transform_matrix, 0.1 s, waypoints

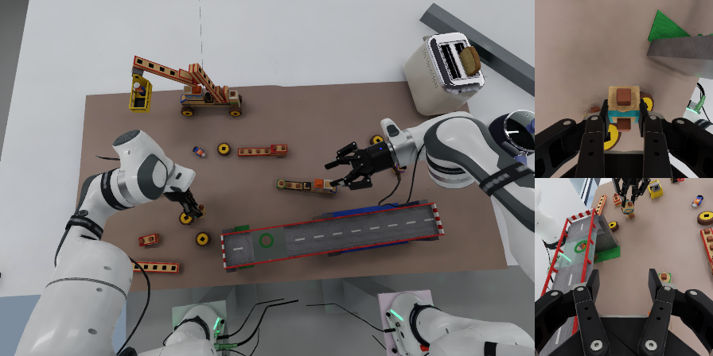R 484 -56 248, -21 87 -45, 94 6 -34, 58. L 418 367 91, -44 -26 -86, -77 -39 51, 32. Camera 324 140 934, 23 -2 -97, -5 -100 1
right matrix: 0.268 0.940 -0.213 0.484 0.496 0.055 0.867 -0.056 0.826 -0.338 -0.451 0.248; gripper: 0.058
left matrix: 0.465 -0.771 -0.435 0.418 -0.885 -0.385 -0.263 0.367 0.035 0.507 -0.861 0.091; gripper: 0.032

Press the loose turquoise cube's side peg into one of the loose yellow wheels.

right matrix: 0.274 0.937 -0.216 0.497 0.452 0.073 0.889 -0.047 0.849 -0.342 -0.404 0.253
left matrix: 0.324 -0.867 -0.380 0.395 -0.919 -0.191 -0.346 0.363 0.227 0.461 -0.858 0.099; gripper: 0.000
